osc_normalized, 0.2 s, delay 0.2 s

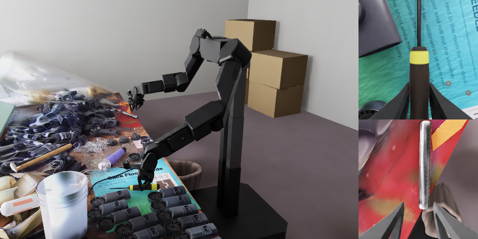R 476 -568 70, 19 -30 -94, -89 -45 -3, 43. L 642 377 26, 27 -8 -96, -27 -96 0, 26. Base. Camera 899 1607 796, -31 -89 -34, -94 33 0

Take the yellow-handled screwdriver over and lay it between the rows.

[0.002, -0.036, -0.003, -0.025, 0.012, -0.009, 0.11, 0.004, -0.002, -0.006, 0.000, 0.000, 0.000, 1.00, 0.000, 0.000, 0.000]
